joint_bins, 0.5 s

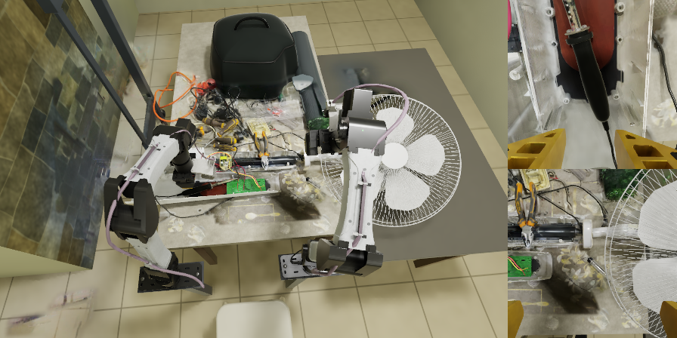R joints -13 77 98 -83 -5 -11, 274 -281 319, 48 -2 -88, -1 -100 1, 94. L joints -14 103 80 -71 1 80, 304 157 110, -6 1 -100, -100 6 6, 33. Camera -125 -47 967, 46 -2 -89, -8 -100 -2

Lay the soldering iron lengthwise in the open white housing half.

128 128 128 128 128 128 255 127 120 138 109 127 127 215
